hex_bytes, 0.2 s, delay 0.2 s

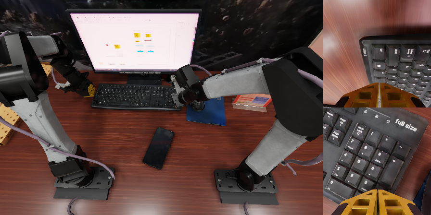R 70 536 431, -22 84 50, 92 1 39, 0. L -336 505 448, 31 95 -7, 14 2 99, 0. Camera 580, -1 81 59, 100 2 0

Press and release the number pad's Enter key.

8048057FC809806806FFF800800800800800800FFF
